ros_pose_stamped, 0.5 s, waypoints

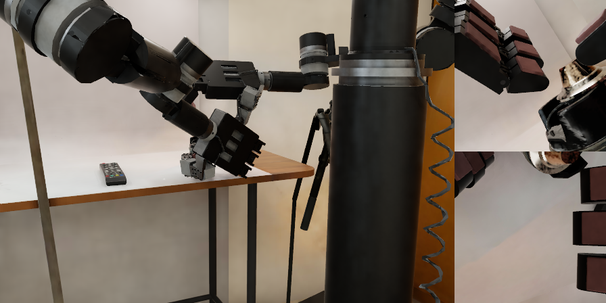R 423 93 127, -13 70 -70, 94 31 14, 42, tips -22 92 161, -31 135 163, -38 154 137, -35 173 111. L 415 105 64, 56 -3 -83, -31 92 -24, 80, tips -26 -97 159, -6 -181 188, -13 -203 162, -14 -219 131. Camera -485 773 267, 76 -63 -17, -64 -77 0
right_pose: {position: {x: 0.4226, y: 0.0930, z: 0.1270}, orientation: {x: -0.518, y: -0.762, z: -0.276, w: 0.274}}
right_gripper: {position: 0.0416}
right_thumb: {thumb_x: -0.0222, thumb_y: 0.0921, thumb_z: 0.1611}
right_index: {index_x: -0.0305, index_y: 0.1354, index_z: 0.1632}
right_middle: {middle_x: -0.0377, middle_y: 0.1543, middle_z: 0.1373}
right_ring: {ring_x: -0.0352, ring_y: 0.1733, ring_z: 0.1110}
left_pose: {position: {x: 0.4147, y: 0.1052, z: 0.0636}, orientation: {x: -0.185, y: 0.938, z: -0.074, w: 0.284}}
left_gripper: {position: 0.0799}
left_thumb: {thumb_x: -0.0256, thumb_y: -0.0967, thumb_z: 0.1594}
left_index: {index_x: -0.0061, index_y: -0.1813, index_z: 0.1881}
left_middle: {middle_x: -0.0126, middle_y: -0.2031, middle_z: 0.1622}
left_ring: {ring_x: -0.0137, ring_y: -0.2190, ring_z: 0.1313}

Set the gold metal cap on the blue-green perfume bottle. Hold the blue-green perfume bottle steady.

right_pose: {position: {x: 0.4229, y: 0.0916, z: 0.1547}, orientation: {x: -0.517, y: -0.764, z: -0.276, w: 0.272}}
right_gripper: {position: 0.0408}
right_thumb: {thumb_x: -0.0219, thumb_y: 0.0920, thumb_z: 0.1614}
right_index: {index_x: -0.0305, index_y: 0.1359, index_z: 0.1637}
left_pose: {position: {x: 0.4009, y: 0.1034, z: 0.0647}, orientation: {x: -0.186, y: 0.938, z: -0.073, w: 0.284}}
left_gripper: {position: 0.0790}
left_thumb: {thumb_x: -0.0259, thumb_y: -0.0965, thumb_z: 0.1597}
